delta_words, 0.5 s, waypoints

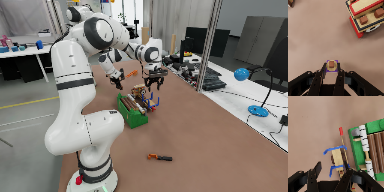R 70 516 909, 0 100 -1, -96 0 -28, 64. L -221 651 1186, 28 90 33, 18 29 -94, 31. Camera 716, 0 53 85, 100 0 0

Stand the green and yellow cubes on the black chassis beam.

R right 0 tipaway 0 close 1 L right 39 down 8 near 60 tipnear 10 ccw 21 tipright 11 close 31
